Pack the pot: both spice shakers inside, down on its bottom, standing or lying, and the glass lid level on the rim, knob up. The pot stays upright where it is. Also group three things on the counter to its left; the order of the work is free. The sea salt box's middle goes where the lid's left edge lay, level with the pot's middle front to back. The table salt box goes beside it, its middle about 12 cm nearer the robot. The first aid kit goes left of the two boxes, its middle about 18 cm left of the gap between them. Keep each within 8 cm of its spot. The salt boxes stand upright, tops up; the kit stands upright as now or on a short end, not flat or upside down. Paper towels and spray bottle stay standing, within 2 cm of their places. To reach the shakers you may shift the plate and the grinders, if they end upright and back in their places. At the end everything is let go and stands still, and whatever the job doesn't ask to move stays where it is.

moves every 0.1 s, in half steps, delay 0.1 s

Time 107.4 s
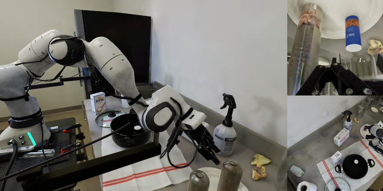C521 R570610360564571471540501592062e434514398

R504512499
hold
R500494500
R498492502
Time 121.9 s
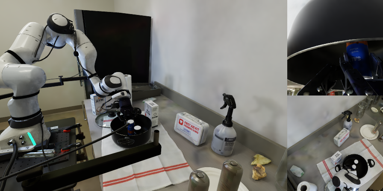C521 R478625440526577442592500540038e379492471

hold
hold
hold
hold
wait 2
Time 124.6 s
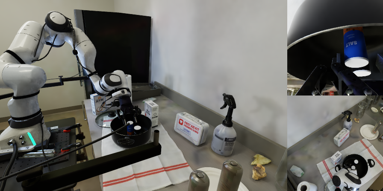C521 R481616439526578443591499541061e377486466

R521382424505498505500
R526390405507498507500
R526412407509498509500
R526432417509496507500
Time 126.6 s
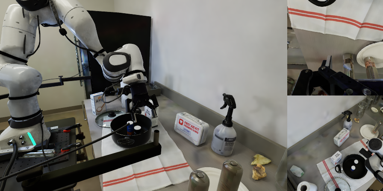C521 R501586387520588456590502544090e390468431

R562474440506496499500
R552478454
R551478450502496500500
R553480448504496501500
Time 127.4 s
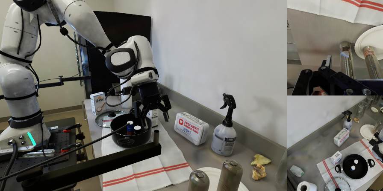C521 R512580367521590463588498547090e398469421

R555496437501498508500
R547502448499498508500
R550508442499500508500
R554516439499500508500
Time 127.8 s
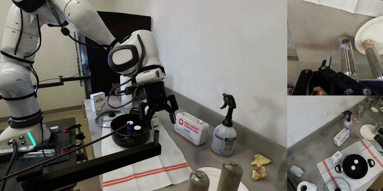C521 R516576358521592466588497548090e401471417

R560520430499498508500
R551522446499498508500
R552528444500498510500
R554530443501498510500
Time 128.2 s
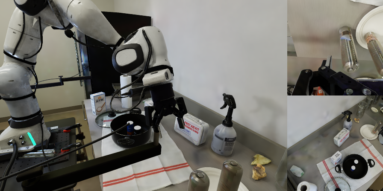C521 R521576348521592468587497549090e407475413

R558532439501498510500
R551534448499500508500
R548540454499500508500
R544546467499500508500
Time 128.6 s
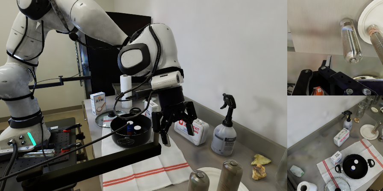C521 R526575338520593469587498549090e412479409

R543548475501498508500
R539548480501500508500
R534546483501500508500
R530544487501500508500
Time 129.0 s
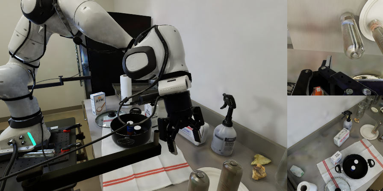C521 R529577333520593469587498549090e416483407

R527542492501500508500
R525542494501498508500
R525544494501498508500
R524544496501500506500
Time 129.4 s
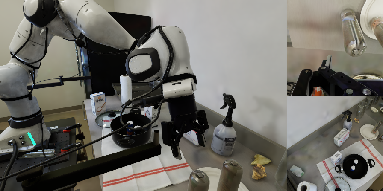C521 R531578330519593470587498550090e418485405

R520542501501500506500
R519542505501500506500
R516540510501500506500
R516538510501500506500
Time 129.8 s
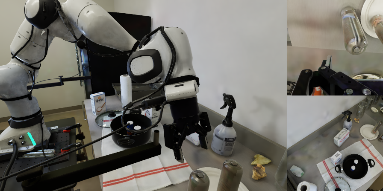C521 R532578329519593469587498550090e419486404

R514538510503500508500
R514538510503500508500
R513534508
R510526502
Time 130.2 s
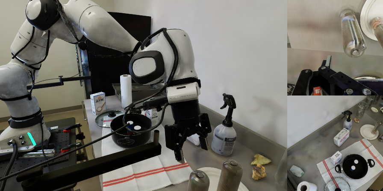C521 R533581330517594471587500550090e421488404

R506514501
hold
R498494500
R496490501
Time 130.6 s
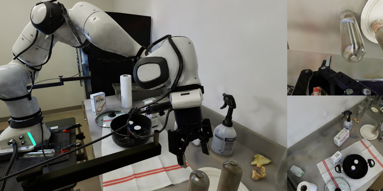C521 R534584330516594470586501550090e423491404

R494492501
R494494503
R493496505
R493496505
R493496505
R493498505
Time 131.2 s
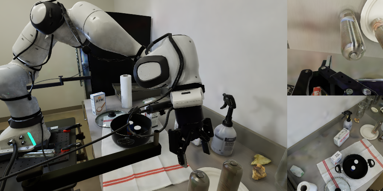C521 R534583330516594470587501550090e423491404

R493500505
R493502505
R495504505
R497502505
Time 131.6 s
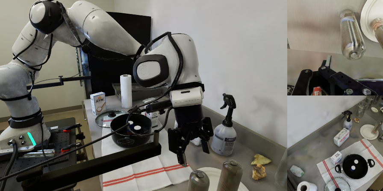C521 R534583330516594471587501550090e422490404

R499502504
hold
hold
hold
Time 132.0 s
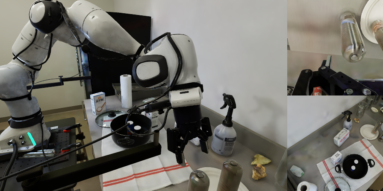C521 R533583331516594471587501550090e422490404

R501498496
R501498496
R506520489
R511542482
R517562475
R522578468
R527584466
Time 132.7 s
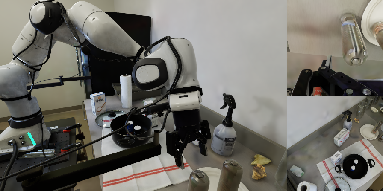C521 R533588330515595472587501549090e423492403

R531584463
R535574464
R537566466495496497500
R534546473495496497500
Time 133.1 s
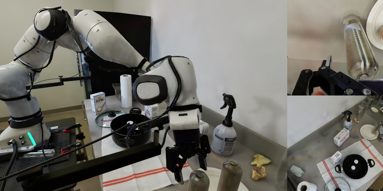C521 R533599327515595471588501548090e426497401

R531530479
R528516484498496498460
R526510486500496498460
R524510484500496498460
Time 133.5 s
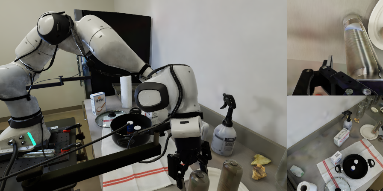C521 R535601326516594470587501548077e428500400

R520510485500496498460
R515508490498496500460
R509504495498498500460
R506504501500498500460
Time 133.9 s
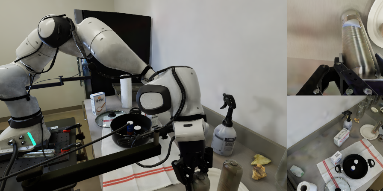C521 R537602324517594470587500550055e429502399

R503506504500500500460
R501496506500500500460
R499488508
R500474510
R500460510
R502444514
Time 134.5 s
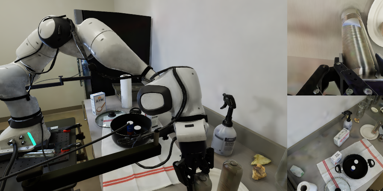C521 R537602324517594470586500550055e429502399

R500430514
R498424514
R492422515
R488434512
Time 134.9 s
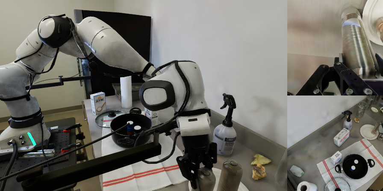C521 R540597325518594470586499551055e429502399

R483448509
R481460505
R478466503
R478466503
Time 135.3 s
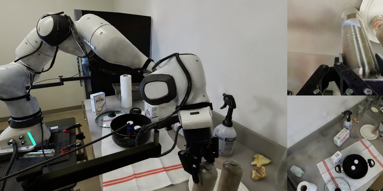C521 R540594325518594471586499551055e428500399

R481468505
R482476505
R484488504
R488500504
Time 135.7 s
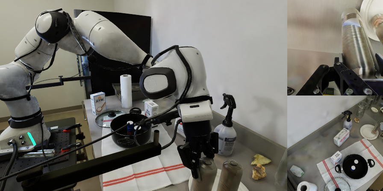C521 R539589326517594470586500551055e427498400

R492506501
R498508500
R504504497
R508500497
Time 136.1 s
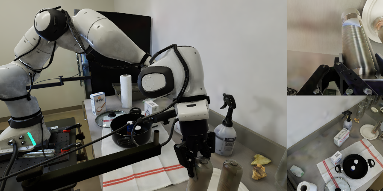C521 R537590326516594470587501550055e426497401

R508498497
R508498497
R508498497
R508498497
R508500497
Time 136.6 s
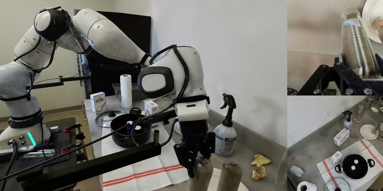C521 R537590326516594470587501550055e426497401

R506500497
R504502497
R504502497
R504502497
R504502497
R504502499
R504502499
R512466514500496500490
R521430531500494500490
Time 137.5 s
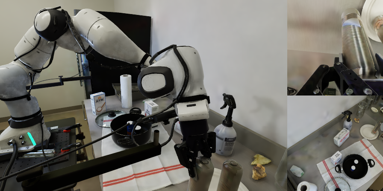C521 R538589326517594470587500550055e426496401

R530418554500490502490
R531420574503488504490
R531430584505486505490
R518454564505490505490
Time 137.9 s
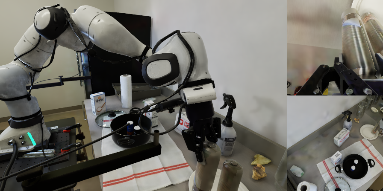C521 R545578334521593470583499555055e425495403

R522474563503490506490
R528490567503488506490
R538498577503486506490
R532502562503488506490
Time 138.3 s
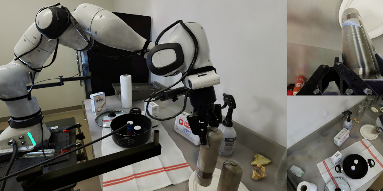C521 R551574345522593472580499560055e426495405

R538524553501488506490
R543546544499488506490
R551562543499486506490
R541554532499488506490
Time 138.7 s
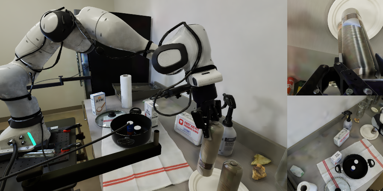C521 R555578352523593473577499564055e428499406

R534566513501488504490
R524570496501490504490
R520572487503490504490
R520566485502490502490
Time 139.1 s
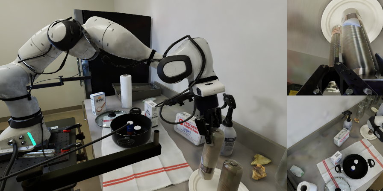C521 R559587353522594473575501566055e431506405

R519558491502492500490
R518548497502492500490
R515540504504494499490
R513532506504494499490
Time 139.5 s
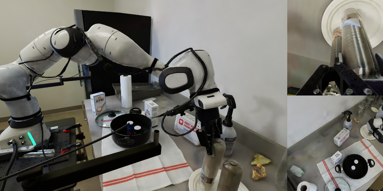C521 R559595351522594473574502567055e433510404

R513526504504494497490
R511524504504494497490
R509526505506494497490
R507528505506496499490
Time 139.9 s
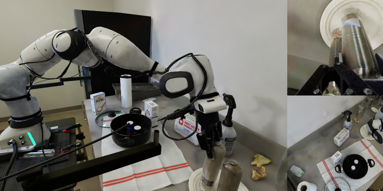C521 R560598351522593472574502568055e434512403

R507524505506496499490
R507518505506496499490
R509512507506496499490
R509508507506496499490
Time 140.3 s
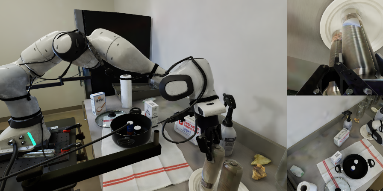C521 R560600351522594472574503568055e434513403

R507508507506496499490
R507508507506496499490
R505508505
R503506504
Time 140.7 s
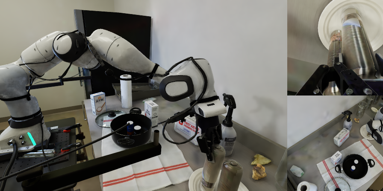C521 R561600352523594474573501568055e434514403

hold
hold
hold
hold
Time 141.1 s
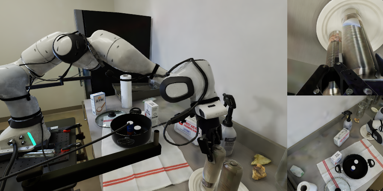C521 R561601352523594475572500569055e435515402

hold
hold
R498498500500500500523
R498498500500500500523
R498498500500500500523
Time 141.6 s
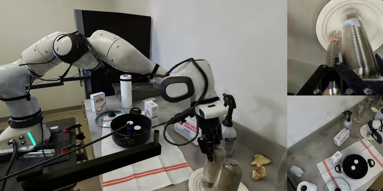C521 R561601352524594475572500569061e435515402

R496498501500500500516
R482466513500500502507
R470432527
R451410562500502500500
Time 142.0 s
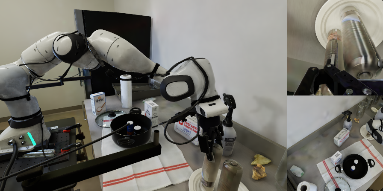C521 R563597352525594475572499569077e433512404

R429404596500506500500
R422426611500508500500
R422452613502510500500
R426476602500512498500
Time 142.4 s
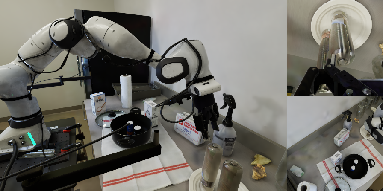C521 R559583367527593477572497569077e429501411

R437494566500510500500
R448500560498512498500
R459500565497512496500
R469498575497512494500
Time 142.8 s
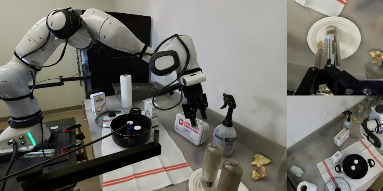C521 R554582379527594477574495567077e424493418

R473498565497510494500
R478500568497510494512
R482500567497512494512
R485502575497512492511
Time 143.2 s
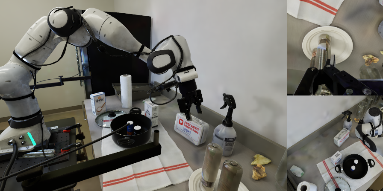C521 R554582392528593477576493565089e422492423

R485502559497510494500
R489504562497510492500
R491506564497512492500
R497508573497512492500
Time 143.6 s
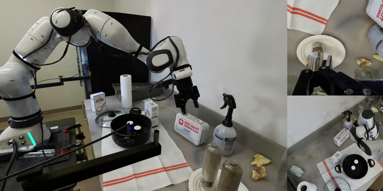C521 R554582404530593478578490562089e420492428

R496510557495512493500
R501514559495512493500
R507518560495512491500
R512522569495512491500
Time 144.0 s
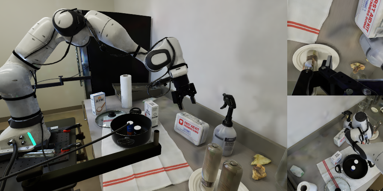C521 R554583416531593478579487559089e419492432

R514518554493510491500
R521520558493510491500
R527524559493510491500
R532528568492512489500
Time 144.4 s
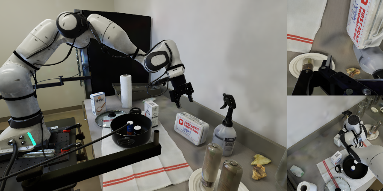C521 R555586427533592478581485557089e419495436

R528526552493510491500
R532534554493510491500
R535540555493510491500
R537544557493512491500
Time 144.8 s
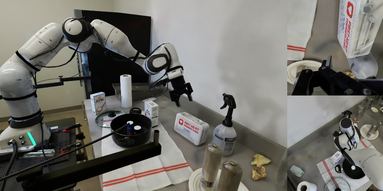C521 R558590437535591478582482555089e421501440

R532540550493510493500
R531542542493510495500
R529540530493508497500
R528536522495508497500
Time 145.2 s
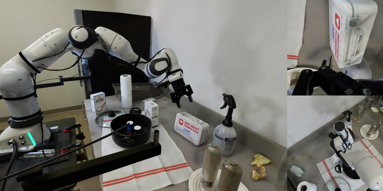C521 R562596445537590476582480553089e423508443

R525532517495508497500
R522530511495508497500
R518526509498506498500
R516522510498506498500
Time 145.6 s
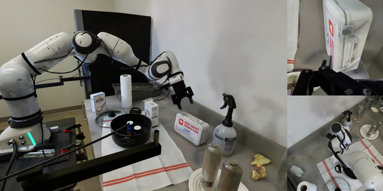C521 R565599447538589475583480553089e425514444

R514522510498506498500
R514522510498506498500
R512522510498506500500
R509518507500506500500
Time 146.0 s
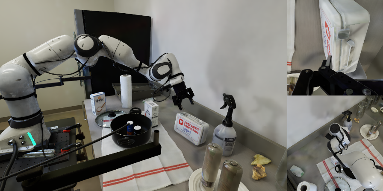C521 R566601449538589474583480553089e427517444

R507514505500506500500
R505512503500506500500
R500510502500506500500
R500510502500506500500
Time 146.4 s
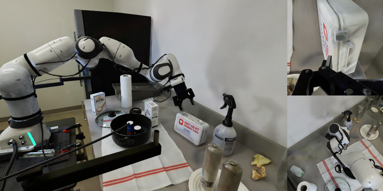C521 R567602449538589474583480553089e427519443

R498510502500506500500
R500508502
R500506500
hold
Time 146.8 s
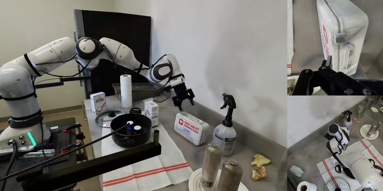C521 R567603450537589474584480550089e428520443

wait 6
R500504500
R500510502
R503528493
R508546487
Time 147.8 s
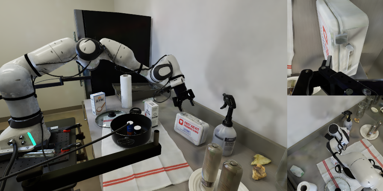C521 R567604449537589473584480550089e428522443

R513560478
R516568473
R520570473
R523566476503496495500
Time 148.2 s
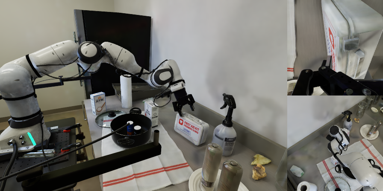C521 R567613445535589471585483550089e430526442

R522558483503496495500
R520548487503496495500
R516532496503496495500
R510520502503496495500
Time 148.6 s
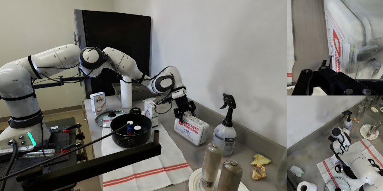C521 R568620441535589471585482550089e431531440

R507512505503496495500
R507508507503496495500
R507506507503498495500
R507506507503498495500
